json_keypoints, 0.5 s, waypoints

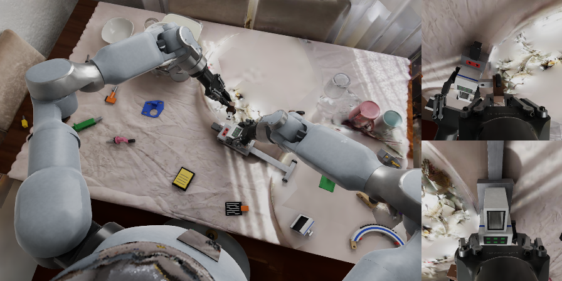R 465 89 72, 3 55 -84, -100 6 1, 66. L 546 145 127, 0 -68 -74, 96 21 -19, 20. Camera 100 -12 1011, 31 16 -94, 46 -89 0
{"right": {"points": [461.5, 24.0, 172.4, 508.1, 86.7, 71.6, 422.3, 92.2, 72.1]}, "left": {"points": [545.9, 225.8, 215.0, 565.1, 148.7, 122.8, 526.8, 140.5, 130.3]}}

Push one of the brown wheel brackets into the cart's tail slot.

{"right": {"points": [463.6, 28.9, 178.0, 489.8, 94.8, 78.7, 445.5, 97.6, 78.8]}, "left": {"points": [581.1, 202.0, 178.9, 586.4, 126.6, 85.1, 566.4, 126.1, 86.6]}}
